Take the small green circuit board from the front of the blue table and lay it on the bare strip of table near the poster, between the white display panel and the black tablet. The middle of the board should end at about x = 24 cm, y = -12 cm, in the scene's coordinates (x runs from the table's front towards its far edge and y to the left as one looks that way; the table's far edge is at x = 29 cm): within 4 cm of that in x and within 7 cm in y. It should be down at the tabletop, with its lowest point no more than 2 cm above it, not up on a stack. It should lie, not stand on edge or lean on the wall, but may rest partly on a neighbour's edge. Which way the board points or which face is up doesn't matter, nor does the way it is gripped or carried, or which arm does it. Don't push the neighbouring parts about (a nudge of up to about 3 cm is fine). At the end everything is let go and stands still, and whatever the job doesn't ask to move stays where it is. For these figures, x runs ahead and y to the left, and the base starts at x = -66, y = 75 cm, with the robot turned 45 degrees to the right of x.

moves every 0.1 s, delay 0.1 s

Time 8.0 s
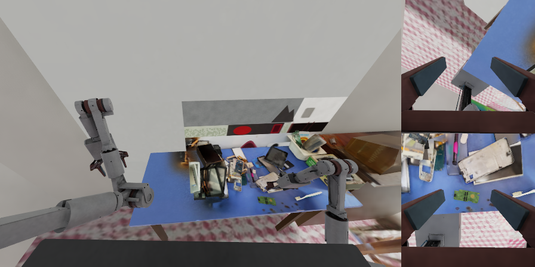C539 R600663333499596528600501499078e617652257 L403632338499600493580505560078e432624307 E500539

B513486519
B513486519
B513485519
B513486519
B513485519
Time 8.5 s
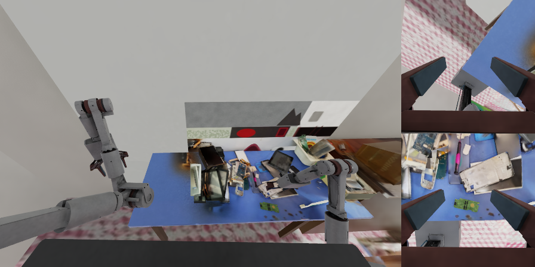C539 R600663333499596528600501499078e617652257 L403632338499600493580505560078e432624307 E500539

B510489514
B506493509
hold
hold
hold
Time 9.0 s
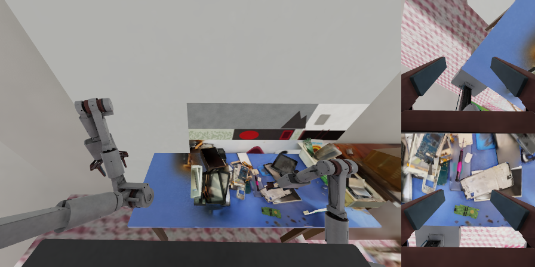C539 R600663333499596528600501499078e618652257 L403632338499600493580505560078e432624307 E500539

hold
hold
R500501497499495499478
R500501494498490498478
R499502487497481497484
R499503481495473496500
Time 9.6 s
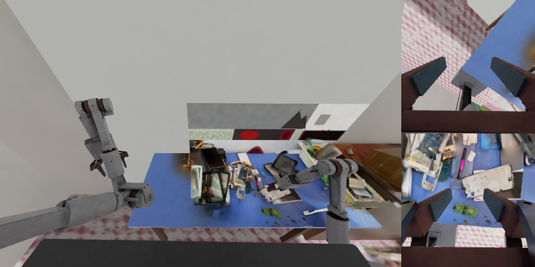C539 R599663331497596526599500511057e620651257 L403632338499600493580505560078e432624307 E500539

R500509477494467494500
R499514475494463493500
R499521478493461493500
R500526482492461493500
R501528487493464494500
